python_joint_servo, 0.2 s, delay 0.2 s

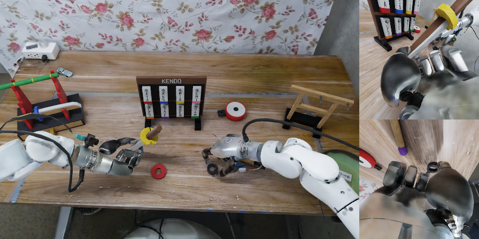R joints -60 -56 -15 -111 -36 23 32, 418 -142 42, -21 40 -89, -88 -47 -1, 33, tips 30 -138 246, 29 -183 246, 29 -143 144, 51 -138 138, 63 -148 117. L joints 31 73 53 -111 168 15 46, 469 101 117, 78 -62 -13, -60 -65 -47, 11, tips -39 158 225, -39 180 226, -14 157 133, 6 160 130, 24 168 117. Camera 32 -28 877, 57 0 -82, -1 -100 0
right.servo_j([-1.041, -0.978, -0.269, -1.937, -0.630, 0.402, 0.551])
right.gripper.move(0.033)
right.move_thumb(0.030, -0.138, 0.246)
right.move_index(0.029, -0.183, 0.246)
right.move_middle(0.029, -0.143, 0.144)
right.move_ring(0.051, -0.138, 0.138)
right.move_little(0.063, -0.148, 0.117)
left.servo_j([0.535, 1.271, 0.925, -1.930, 2.924, 0.257, 0.802])
left.gripper.move(0.011)
left.move_thumb(-0.039, 0.158, 0.225)
left.move_index(-0.039, 0.180, 0.226)
left.move_middle(-0.014, 0.157, 0.133)
left.move_ring(0.006, 0.160, 0.130)
left.move_little(0.024, 0.168, 0.117)

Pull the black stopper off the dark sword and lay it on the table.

right.servo_j([-1.029, -0.962, -0.301, -1.893, -0.668, 0.420, 0.517])
right.gripper.move(0.016)
right.move_thumb(0.030, -0.137, 0.246)
left.gripper.move(0.000)
left.move_thumb(-0.039, 0.158, 0.226)
left.move_index(-0.039, 0.179, 0.226)
